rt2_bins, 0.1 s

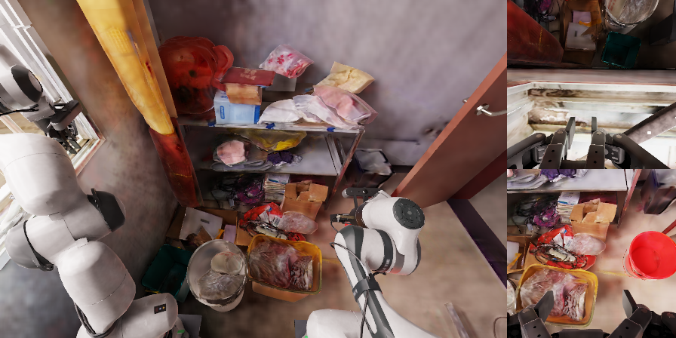R 346 -374 801, 46 -1 -89, -1 -100 1, 89. L 496 658 985, 4 -2 -100, -100 -1 -4, 25. Camera -79 -31 1524, 68 2 -73, 4 -100 1

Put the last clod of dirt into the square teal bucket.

0 128 128 128 128 128 128 0 128 128 127 128 128 128 181
